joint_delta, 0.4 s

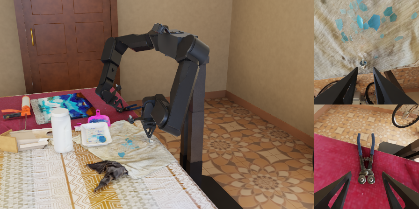R joints -67 54 122 -92 85 23 -80, 332 -383 43, -67 -20 -71, -29 96 0, 74. L joints 34 -28 -99 123 32 88 -88, 305 101 50, -1 0 -100, -19 -98 0, 36. Torso joints 31. Base. Camera 852 1621 805, -34 -88 -34, -93 36 0

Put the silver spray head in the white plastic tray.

R504496498502500500500502 L493493501501576501587502 B500500500
